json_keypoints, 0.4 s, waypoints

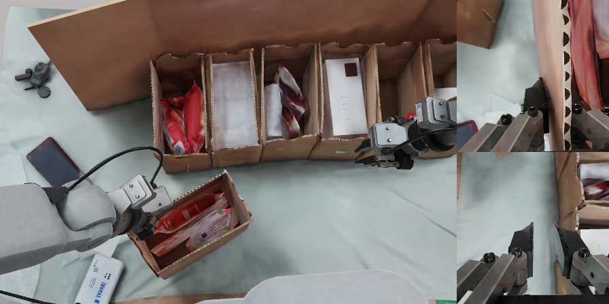R 329 -180 288, 2 46 -89, 100 -2 1, 21. L 255 211 187, 11 -22 -97, -90 -44 0, 6. Camera 97 77 1275, 25 -1 -97, -6 -100 0
{"right": {"points": [326.6, -235.7, 393.9, 308.2, -179.8, 287.3, 349.6, -180.4, 287.9]}, "left": {"points": [241.8, 237.5, 303.5, 243.6, 205.0, 187.3, 266.5, 216.3, 187.3]}}

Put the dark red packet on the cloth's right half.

{"right": {"points": [332.7, -145.0, 373.7, 301.7, -104.4, 263.2, 341.1, -93.0, 263.9]}, "left": {"points": [272.1, 156.9, 290.0, 276.2, 124.4, 174.1, 294.4, 132.6, 174.2]}}
